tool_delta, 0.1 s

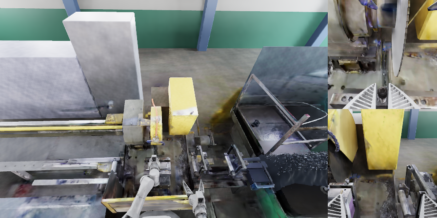R 229 1144 385, -4 38 92, 100 1 4, 119. L -65 1288 640, -6 64 76, 100 1 7, 16. Camera 1678, 1 71 70, 100 -2 0

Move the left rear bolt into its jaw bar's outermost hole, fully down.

L503502497509499492495
